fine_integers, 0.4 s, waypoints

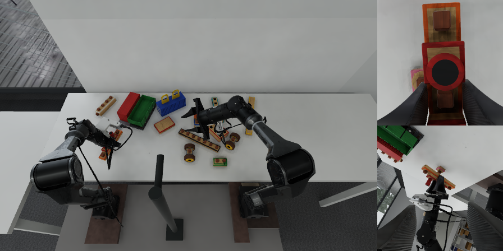R 262 -35 229, 10 79 -61, -87 -23 -44, 52. L 257 324 65, 24 -10 -97, -34 -94 1, 31. Camera -175 -37 889, 54 0 -84, 0 -100 0
26204,-3490,22907,-19286,11914,4656,5150,25676,32413,6508,30179,-5219,3905,3117

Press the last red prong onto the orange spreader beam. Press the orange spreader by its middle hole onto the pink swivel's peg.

26209,-3493,22883,-19289,11898,4637,5186,26267,33957,5864,30378,-4637,3820,0
